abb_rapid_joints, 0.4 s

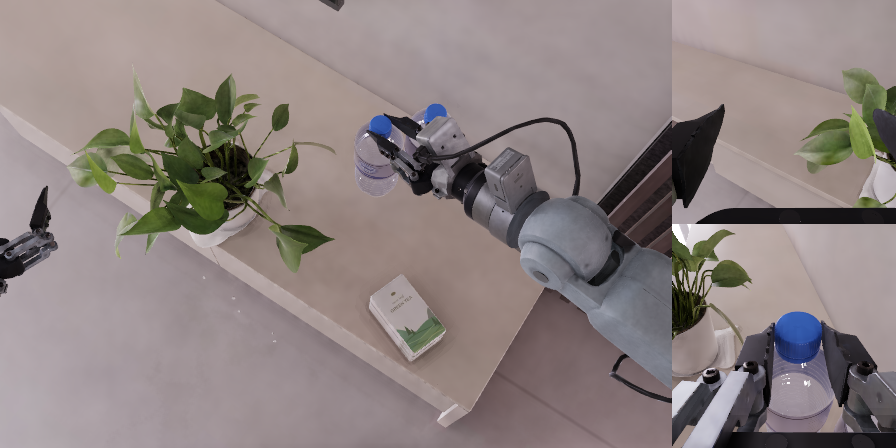R joints -39 35 -4 115 57 -27 6, 566 -117 208, 77 51 -39, 55 -83 -1, 29. L joints 73 -45 -51 -119 -49 34 8, 544 339 287, 93 -24 -28, -26 -97 0, 92. Camera 129 30 1197, 31 -6 -95, -20 -98 0
T_ROB_R: MoveAbsJ [-39.4,35.5,-3.8,114.7,57.3,-27.3,6.4], vmax, fine, tool0;
T_ROB_R: g_MoveTo 28.6;
T_ROB_L: MoveAbsJ [73.3,-45.3,-50.6,-119.2,-48.9,34.4,8.0], vmax, fine, tool0;
T_ROB_L: g_MoveTo 92.2;

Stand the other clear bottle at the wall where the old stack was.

T_ROB_R: MoveAbsJ [-51.4,32.7,-1.7,129.7,60.9,-24.4,29.2], vmax, fine, tool0;
T_ROB_R: g_MoveTo 15.0;
